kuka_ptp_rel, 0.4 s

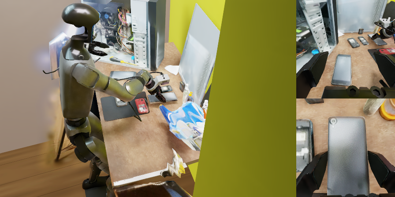R joints -65 -12 52 31 94 22 -65, 369 -25 31, 58 -9 -81, -14 -99 1, 66. L joints 9 19 78 -40 -16 51 -83, 165 279 177, 90 -35 -25, -35 -94 4, 82. Camera -72 -1047 917, 26 73 -63, 94 -34 -1

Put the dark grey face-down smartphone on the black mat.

R: PTP_REL {A1 0.70, A2 0.36, A3 -1.51, A4 -0.78, A5 -1.50, A6 1.13, A7 -0.39}
R: GRIP(55.1)
